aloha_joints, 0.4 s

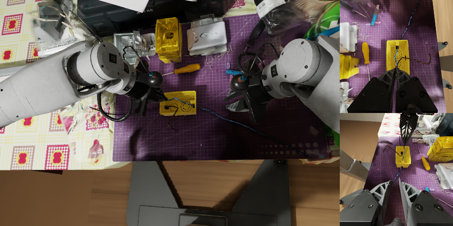R joints -10 -27 -17 -91 39 1 55, 384 -152 101, -5 64 -77, 100 8 0, 20. L joints 17 -53 5 -93 -36 45 -41, 407 21 72, 2 -35 -94, -100 -6 1, 2. Camera 152 -203 860, 25 24 -94, 7 -97 -23
[0.295, -0.916, 0.093, -1.620, -0.632, 0.785, -0.716, 0.02, -0.169, -0.475, -0.290, -1.596, 0.689, 0.020, 0.952, 0.24]

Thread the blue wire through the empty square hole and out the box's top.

[0.329, -0.683, 0.104, -1.662, -0.672, 0.492, -0.727, 0.00, -0.169, -0.475, -0.290, -1.596, 0.689, 0.020, 0.952, 0.25]
